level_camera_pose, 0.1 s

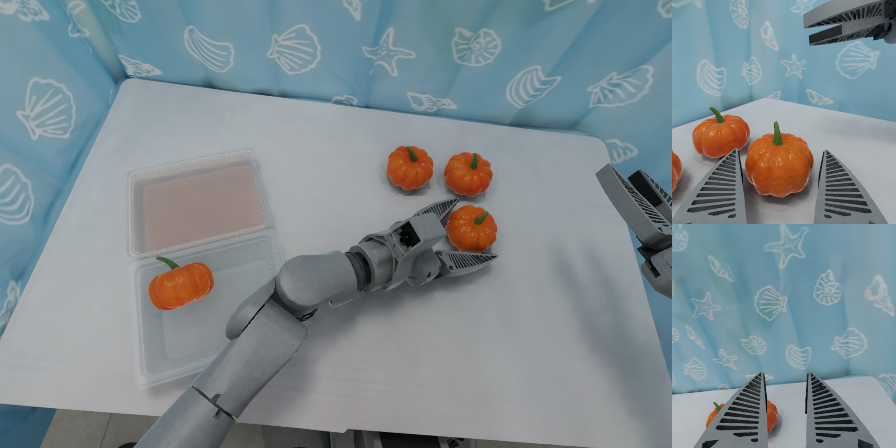R 418 357 250, -13 18 98, 97 25 8, 54. L 277 527 246, 87 27 40, 42 0 -91, 106. Camera 560, 7 90 43, 100 -7 0
R605589313487518598597525508054 L569632312587527540542500409106

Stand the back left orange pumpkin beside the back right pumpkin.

L565622310586527543544500410108
